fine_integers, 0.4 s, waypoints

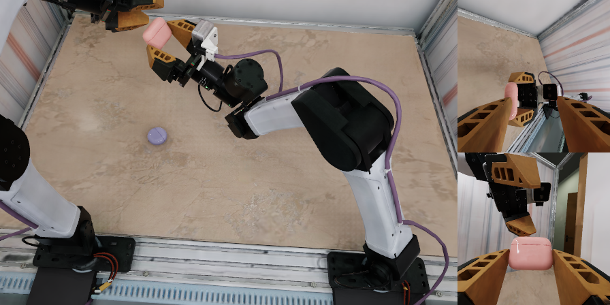R 363 162 274, 34 83 44, 92 -40 5, 60. L 359 172 338, 31 -80 -51, -30 -59 75, 60. Camera -125 8 716, 48 1 -87, 6 -100 2
36309,16215,27428,-10593,-7600,-17729,6047,35909,17226,33767,21446,-1519,5282,5960

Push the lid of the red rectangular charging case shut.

36304,16210,27406,-10619,-7576,-17709,5640,35915,17315,33672,21554,-1478,5342,6024
